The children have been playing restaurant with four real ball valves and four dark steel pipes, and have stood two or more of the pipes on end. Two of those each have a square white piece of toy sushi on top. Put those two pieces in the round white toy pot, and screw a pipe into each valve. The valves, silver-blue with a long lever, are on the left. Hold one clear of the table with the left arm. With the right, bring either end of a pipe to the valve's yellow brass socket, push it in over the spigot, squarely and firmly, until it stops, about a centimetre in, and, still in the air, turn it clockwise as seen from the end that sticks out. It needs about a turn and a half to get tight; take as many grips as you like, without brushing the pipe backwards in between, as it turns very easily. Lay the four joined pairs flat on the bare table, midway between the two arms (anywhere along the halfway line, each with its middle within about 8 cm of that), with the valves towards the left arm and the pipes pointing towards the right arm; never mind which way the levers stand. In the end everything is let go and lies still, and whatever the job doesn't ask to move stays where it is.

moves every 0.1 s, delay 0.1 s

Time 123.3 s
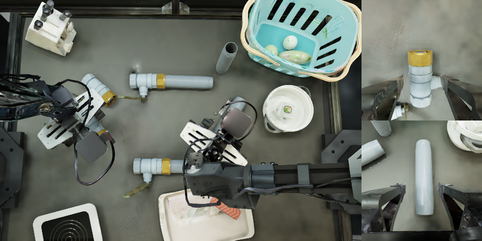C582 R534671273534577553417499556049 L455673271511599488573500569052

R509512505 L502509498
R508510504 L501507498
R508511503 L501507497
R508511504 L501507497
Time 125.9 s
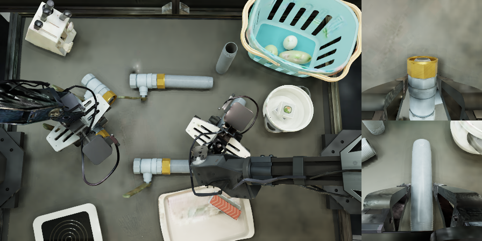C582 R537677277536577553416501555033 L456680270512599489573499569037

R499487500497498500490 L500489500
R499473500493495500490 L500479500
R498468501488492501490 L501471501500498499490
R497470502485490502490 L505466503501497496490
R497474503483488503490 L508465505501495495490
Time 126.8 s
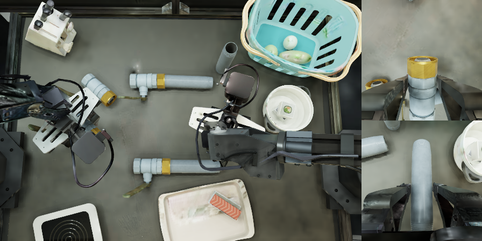C582 R537664278526590535406516529033 L455666270515598488566499575037

R495473506484486506490 L517466513501491493490
R493470507485486507490 L519467515501490492490
R491469507486486508490 L521467516500490492490
R491468508486486509490 L522469517500490492490
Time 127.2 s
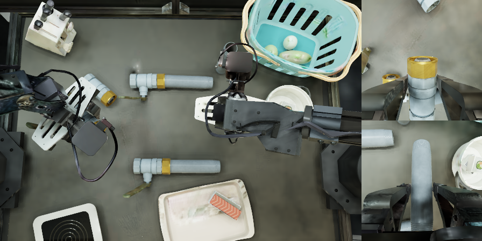C582 R537657280519596521402518507033 L459658273521597490559496581037

R491468508486486509490 L523470517500490492490
R490468509487486510490 L525471518500490492490
R489468509487486511490 L525472518499490492490
R489469509488486511490 L525475518499490493490
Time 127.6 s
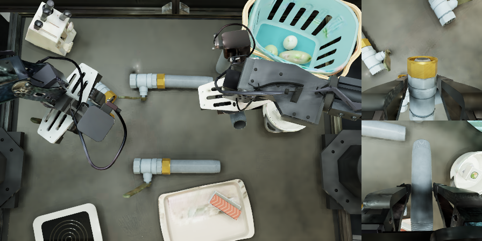C582 R536649283511599506402511485033 L466650277528596492549493587037

R489469509488486512490 L525477519499490493490
R488469509488485513490 L526479519499490493490
R488469509489485514490 L526480520499490492490
R487470509489485514490 L526482520499490492490
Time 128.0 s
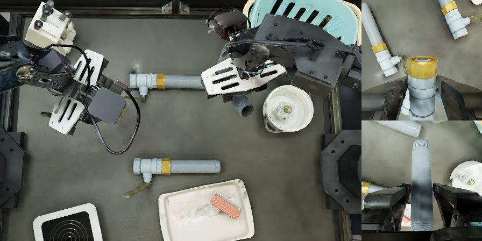C582 R535641286501600491406498465033 L473645281534594493539493592037

R486472509489486514490 L526483520499490492490
R486476508489486514490 L527484520499490492490
R486479508490486515490 L526486519498491492490
R484480507490485516490 L525487519499491491490
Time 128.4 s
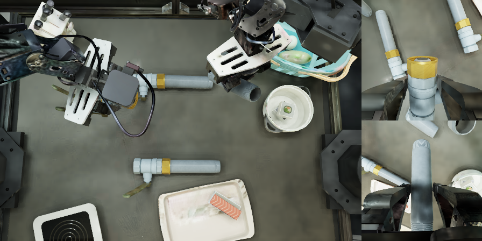C582 R533633289491597477416480449033 L480643286540592494529493595037

R483480507491485516490 L523488519499490491490
R483483505491486517490 L522489518498490491490
R483484504491486517490 L522490518498490491490
R482486504491487518490 L520493517498490491490
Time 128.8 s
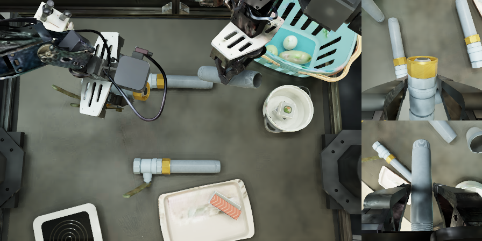C582 R530629291482591463432462438033 L486643289546589495519495598037

R481487503491486518490 L519493516498490491490
R481490503492487519490 L516495515498490491490
R480491502493487520490 L514498514498490491490
R479494501495492516490 L509500510498492493490
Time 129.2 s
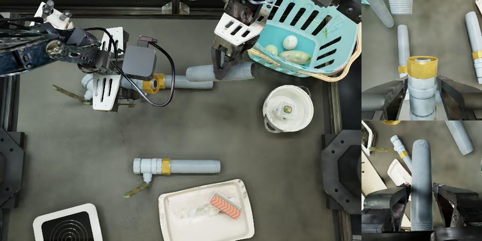C582 R526628293475583451452445432033 L491645293553585498509497600037

R479496500497496511490 L505500508498494495490
R481497500498498508490 L504497507499496496490
R482496499499498507490 L503496507500497496490
R483495498500498507490 L503496506500497497490
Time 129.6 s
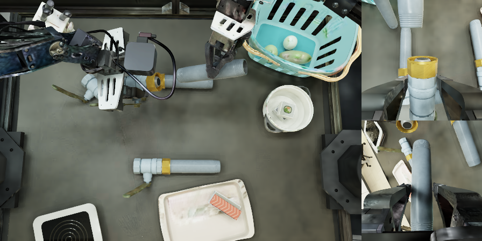C582 R522629293471579446460439432033 L492646293556583498504500600037

R484494497500498507490 L503495506501497497490
R484493495500498506490 L503495506501497497490
R484493495499498506490 L504495507500497496490
R484493495499498506490 L503495506500497497490
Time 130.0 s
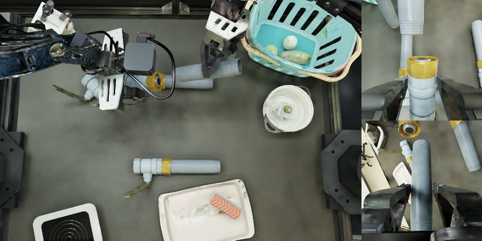C582 R520631294470578445461437432033 L492648294557582499502500600037

R486492496500498506490 L503494506500498497490
R489490496500499506490 L502494506
R490490495500499505490 L503493507
R490490495501499505490 L502494507
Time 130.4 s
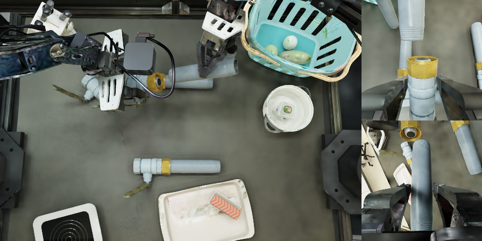C582 R519631294470577444462436433033 L492648293558582499501501600037

R491490495501499505490 L502493507
R491491495500499505490 L502493506
R493491495500499504490 L503493504
R495493498501499503490 L502494503
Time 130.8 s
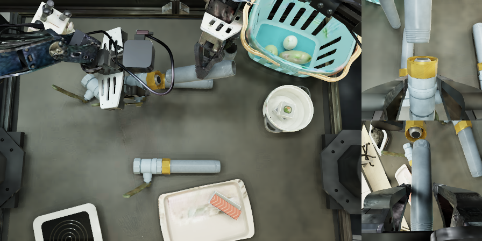C582 R517631293468576444464435433033 L492648295558581499500501600037

R498494499 L503495501
R499496499 L502496501
R500497500 L502496501
R501497500 L501498500
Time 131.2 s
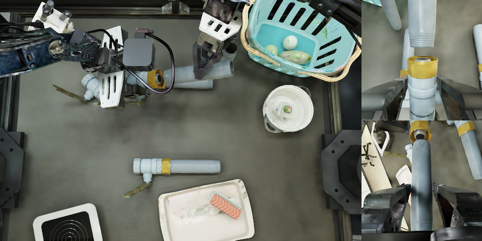C582 R516630293467576444466435432033 L492647295559581500500501600037

R500497500
hold
hold
hold
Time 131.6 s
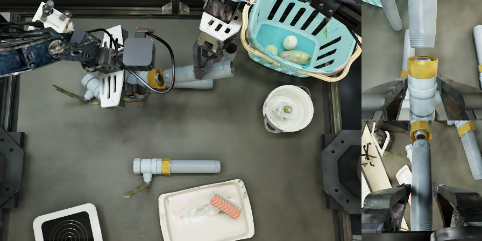C582 R516629293467576444466435432033 L493647295559581500500500600037

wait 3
R497501500
R494503499
R494504498
R494506498
R495508500
R494510501
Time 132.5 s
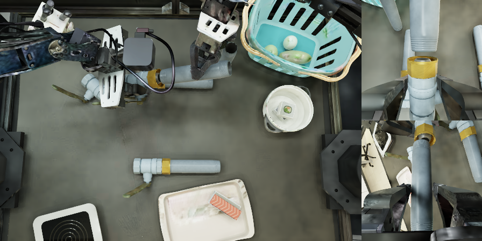C582 R515628292466576445468436431033 L493647295559581500500500600037

R494512501498501498490
R494513501498501498490
R494511500498501498490
R496510500498501498490
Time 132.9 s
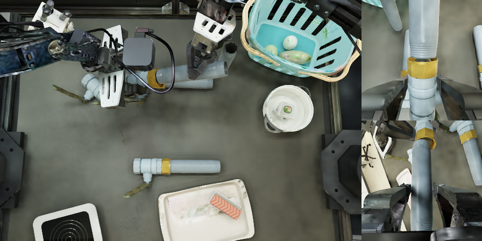C582 R513628292465576445468436430033 L493647295559581500500500600037

R498510500498501497490
R498509500498500497490
R498509500498500498490
R499510500498500498490
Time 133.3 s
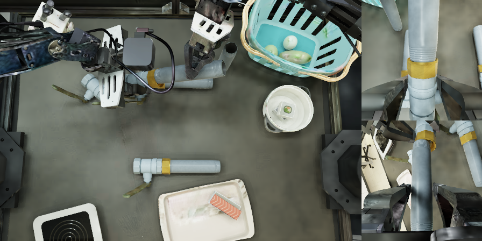C582 R512629293466576445468436431033 L493647295559581500500500600037

R499509500
R500507500
R500505500
R500505500
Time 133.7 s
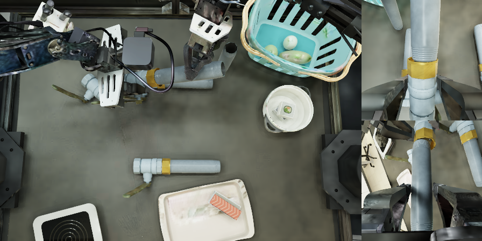C582 R512630293466576444467435431033 L492647296559581500500500600037

R500504500 L502499499
R500502499 L502498499
R500502499
R500502499 L502498498
R500502499 L502499498
R500502499
hold
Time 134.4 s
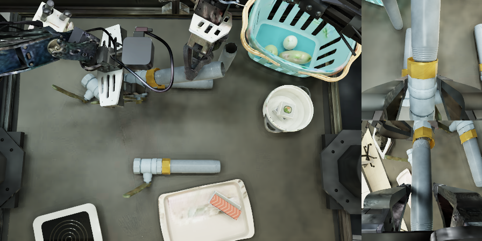C582 R512631293466576444467435432033 L492647296559581500499500600037

hold
R501498500
R501498500
hold
R498500500
R495500500500500499490
R494501500
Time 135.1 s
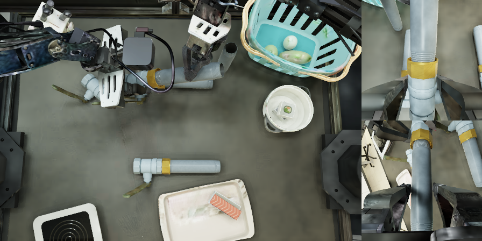C582 R512631293467576444466435432033 L492647295559581500499500600037

R493502501
R492502500500499499490
R491502501
R493502500 L500500500500500497490
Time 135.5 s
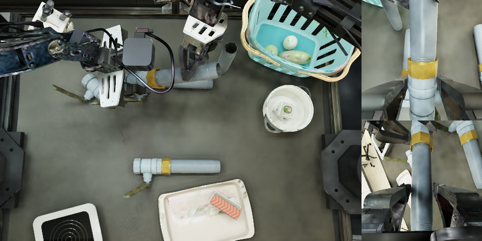C582 R510632293468576443466435432033 L492647295559581500500500600037

R494501500 L501499501500500493490
R495502500 L501498500500499490490
R495500499 L501497499500499490490
R495500499 L501496498500499489490
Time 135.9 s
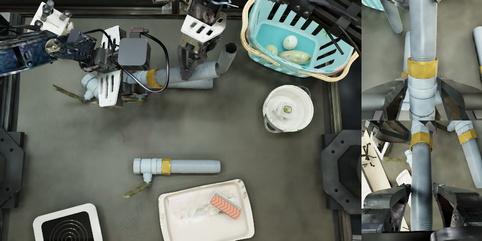C582 R510633293469576443464435433033 L493648296564577500500500600037

R495500499 L501495498499499489490
R494499500 L501495498499499489490
R495499499 L500494498499499489490
R494499499 L500494498499499489490
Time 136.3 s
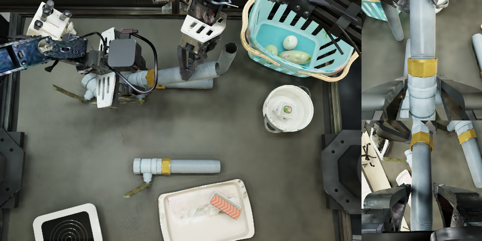C582 R510633293469576443464435433033 L493648296573569500501499600037

R494500499 L500493498498499489490
R495499498 L500493497498499492490
R496500498 L500494497498499496490
R496499499 L500493497498499497490
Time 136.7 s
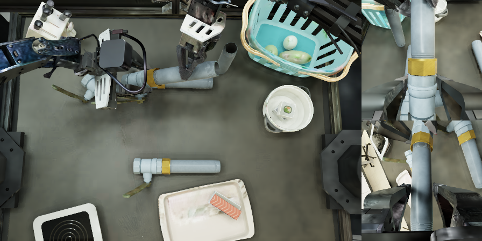C582 R510633293469576443464435433033 L493647296578562501500499600037

R496499498 L500494497
R496499497 L500494497
R496499497 L500494497
R496499499 L500494497
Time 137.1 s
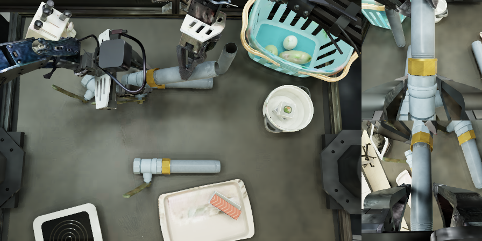C582 R510633293469576443464435433033 L493647296579562501499499600037

R495500498 L500494497
R496499498 L500494497
R496499498 L500494497
R495499498 L500494497
R495499498 L500494497
R495499498 L500494497
R496499498 L500494497
R496499498500499501527 L500494497
R495500498500499501527 L500494497
R496500498500499501522 L499494497
R501499502 L498500498
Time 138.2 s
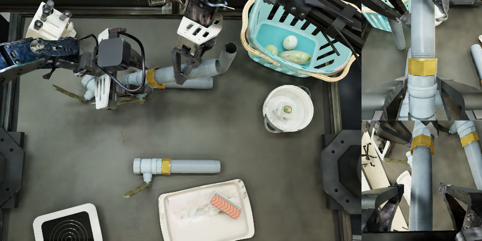C582 R508633292469576443465435432056 L494645296580560501499500600037

R503499505 L498503499
R504500505 L498503500
R503499505 L498504500
R502499504503505505500 L498504500
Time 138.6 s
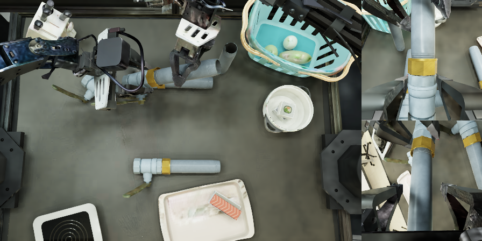C582 R508632292469576443466435432058 L494645295580559501499500600037

R501499503506510510500 L498503501
R501497502508513513500 L499502501
R502495500508514513500 L499502501
R502496500508514513500 L499502501
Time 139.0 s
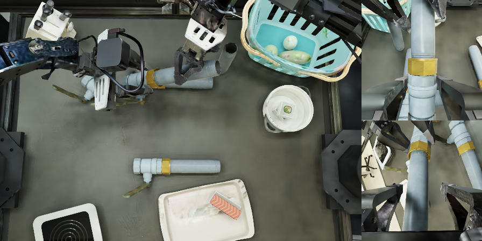C582 R508633293457575450466435431058 L494645295580560500499501600037

R502497500507514514500 L499502500
R502498500507514514500
R502498500507514513500
R502499500507514513500 L499501502
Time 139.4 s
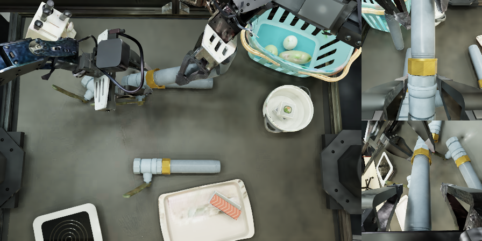C582 R508632293435569468467436430058 L494645295580560500499500600037

R502500500507514513500
R502500498506514513500
R501501496506514512500
R501502495506514512500
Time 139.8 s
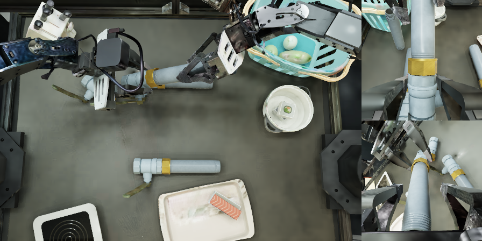C582 R508630295420558486466437430058 L493645295580560501499500600037

R501503495506514512500
R502505495521498508500
R502506495536483502500
R501505495545475499500
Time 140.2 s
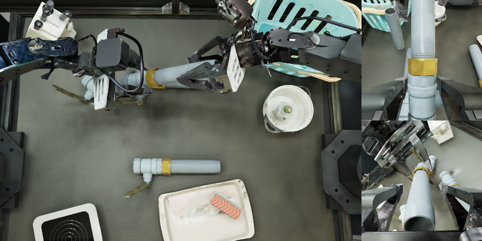C582 R508629295412547502472450418058 L493645295580560500499500600037

R501506494547473498500
R501506493548472498500
R501506493549472498500
R501506493548473497500
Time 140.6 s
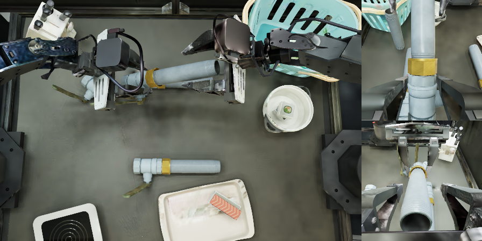C582 R509630294412547502504512401058 L493645295580560500499500600037

R502507493548473497500
R502507493548472497500
R501507493547472497500
R501507494528483498500
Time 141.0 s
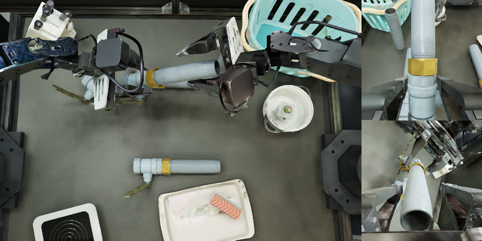C582 R509630295412547503535570437058 L493645295580560500499500600037

R501508493509493498500
R502508493
R502508492
R502508493
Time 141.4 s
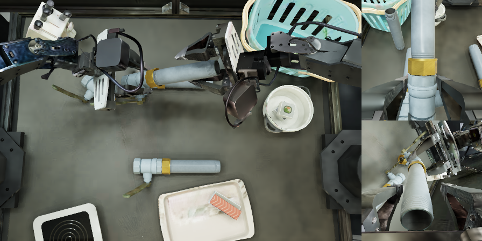C582 R509630295412547503540580455058 L493645295580560500499500600037

R501508493
R501506495
R500504496
R500503498
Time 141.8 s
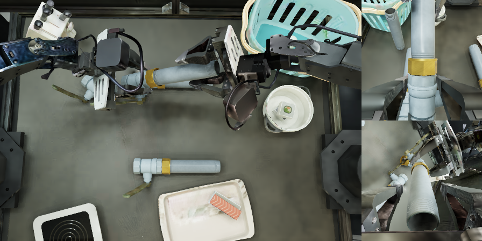C582 R509631293412547502541579454058 L493645295580560500499500600037

R500502499
hold
hold
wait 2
R502500501499500499460
